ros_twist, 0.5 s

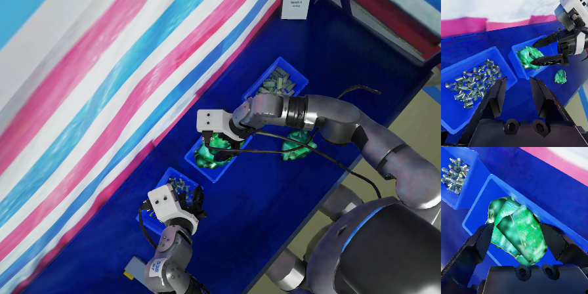R 334 8 38, 16 52 -84, 65 -70 -31, 76. L 292 131 106, 37 -56 -75, -38 -82 43, 37. Camera 236 95 890, 10 -10 -99, -72 -70 0

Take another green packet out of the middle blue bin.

right_twist: {linear: {x: -0.014, y: -0.019, z: -0.001}, angular: {x: 0.00, y: 0.02, z: 0.69}}
right_gripper: {position: 0.065}
left_twist: {linear: {x: 0.000, y: 0.000, z: 0.000}, angular: {x: 0.00, y: 0.00, z: 0.00}}
left_gripper: {position: 0.036}
